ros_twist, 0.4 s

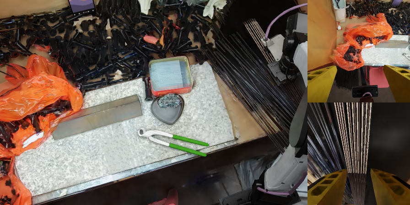R 304 -508 53, 4 -23 -97, 13 -96 23, 47. L 276 336 324, 48 -2 -88, -2 -100 1, 94. Camera 51 -7 1048, 29 -10 -95, -34 -94 0

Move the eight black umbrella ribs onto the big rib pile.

right_twist: {linear: {x: -0.006, y: 0.023, z: 0.099}, angular: {x: 0.00, y: 0.00, z: 0.00}}
right_gripper: {position: 0.048}
left_twist: {linear: {x: 0.000, y: 0.000, z: 0.000}, angular: {x: 0.00, y: 0.00, z: 0.00}}
left_gripper: {position: 0.094}
